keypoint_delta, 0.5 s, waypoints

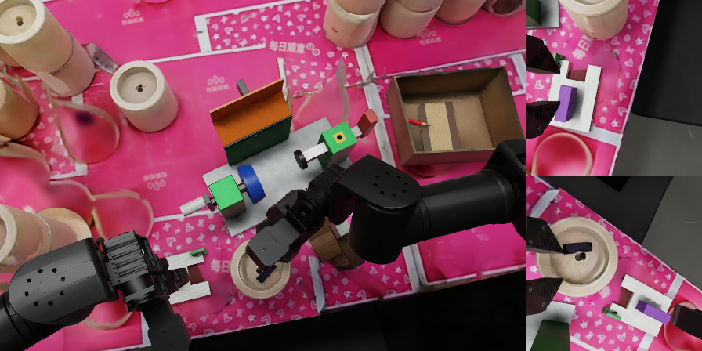R 16 853 73, -26 93 -24, -67 1 75, 31. L -179 836 0, 1 100 0, -91 1 -42, 33. Camera 1021, 0 97 25, 100 0 0

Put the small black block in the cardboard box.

R482502451508503505506501491 L500500500496500498504499502
